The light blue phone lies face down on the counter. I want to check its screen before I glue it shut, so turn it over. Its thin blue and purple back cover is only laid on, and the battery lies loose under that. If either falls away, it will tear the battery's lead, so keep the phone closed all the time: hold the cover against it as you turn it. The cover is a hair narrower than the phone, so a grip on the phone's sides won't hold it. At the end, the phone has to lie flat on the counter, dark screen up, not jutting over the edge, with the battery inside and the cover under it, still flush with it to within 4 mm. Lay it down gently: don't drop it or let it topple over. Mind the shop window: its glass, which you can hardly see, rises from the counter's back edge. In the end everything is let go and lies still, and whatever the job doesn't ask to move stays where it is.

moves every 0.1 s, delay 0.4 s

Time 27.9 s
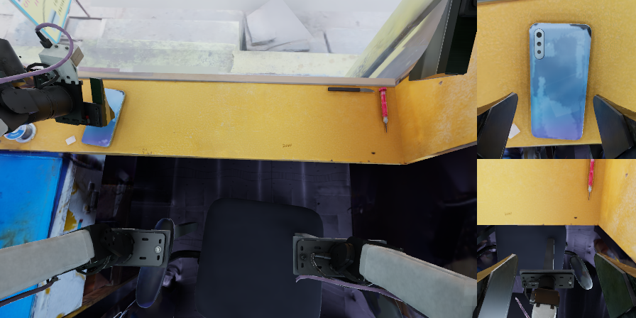C577 R566566296498590544600504497087 L406630313509581558599500485087

hold
hold
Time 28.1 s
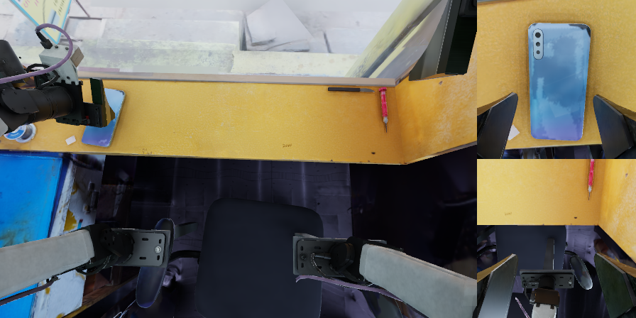C577 R566566296498590544600504497087 L406630313510581558599499484087

hold
L499502498
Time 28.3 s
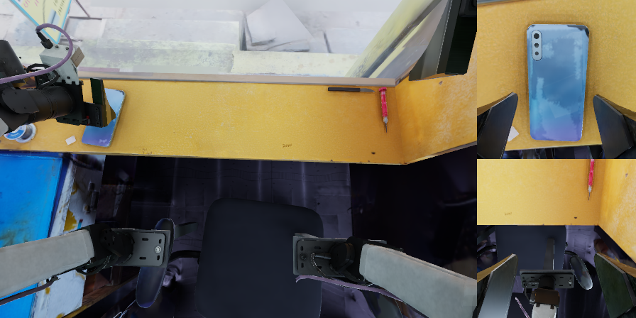C577 R566566296498590544600504497087 L406630313511581558599498484087

L498505497499499500500
L498507496498499499500
